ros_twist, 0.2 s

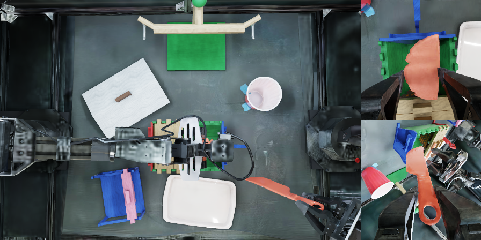R -139 -264 248, 37 73 -57, -36 68 64, 21. L -18 -44 138, -1 -44 -90, -100 0 0, 46. Camera 5 0 900, 7 2 -100, -1 -100 -2

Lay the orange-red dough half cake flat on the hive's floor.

right_twist: {linear: {x: 0.000, y: 0.000, z: 0.000}, angular: {x: 0.00, y: 0.00, z: 0.00}}
right_gripper: {position: 0.000}
left_twist: {linear: {x: -0.001, y: 0.002, z: -0.093}, angular: {x: 0.00, y: 0.00, z: 0.00}}
left_gripper: {position: 0.001}
